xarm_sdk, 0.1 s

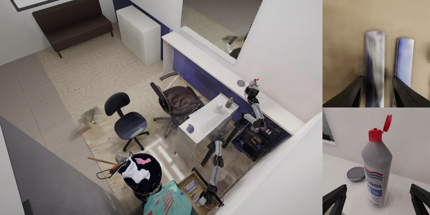R 161 -434 613, 43 -89 -15, -90 -43 -1, 88. L -322 745 187, -4 41 -91, 99 15 2, 41. Camera -263 1209 2139, 45 -35 -82, -61 -79 0
right.set_servo_cartesian([161.5, -433.7, 613.2, -177.4, -81.1, -66.9])
right.set_gripper_position(839)
left.set_servo_cartesian([-322.1, 744.9, 187.1, 178.8, -24.6, 99.1])
left.set_gripper_position(384)

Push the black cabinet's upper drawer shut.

right.set_servo_cartesian([161.5, -433.6, 613.2, -177.3, -81.1, -66.9])
right.set_gripper_position(848)
left.set_servo_cartesian([-294.3, 747.9, 258.7, 177.3, -29.7, 95.6])
left.set_gripper_position(389)
